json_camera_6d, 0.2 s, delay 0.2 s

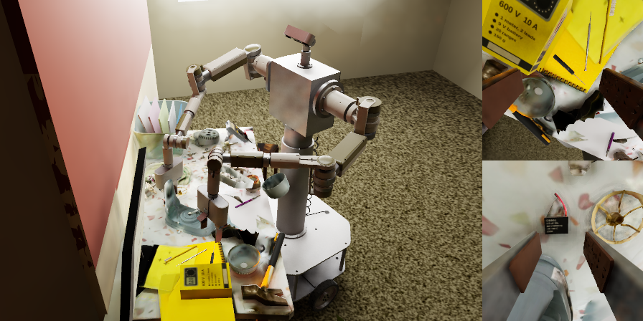R -323 155 1951, -4 80 59, 59 -46 66, 46. L -113 266 1579, -8 85 52, -62 -45 64, 84. Camera 1289, 0 -83 -56
{"right": {"position": [-0.323, 0.155, 1.951], "rotation": [-0.805, -0.380, 0.455, 0.591, -0.460, 0.663], "gripper": 0.046}, "left": {"position": [-0.113, 0.266, 1.579], "rotation": [-0.780, 0.270, -0.565, -0.621, -0.447, 0.644], "gripper": 0.084}}

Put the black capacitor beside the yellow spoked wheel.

{"right": {"position": [-0.315, 0.050, 1.976], "rotation": [-0.807, -0.352, 0.475, 0.590, -0.454, 0.667], "gripper": 0.084}, "left": {"position": [-0.113, 0.266, 1.579], "rotation": [-0.780, 0.269, -0.565, -0.621, -0.446, 0.644], "gripper": 0.084}}
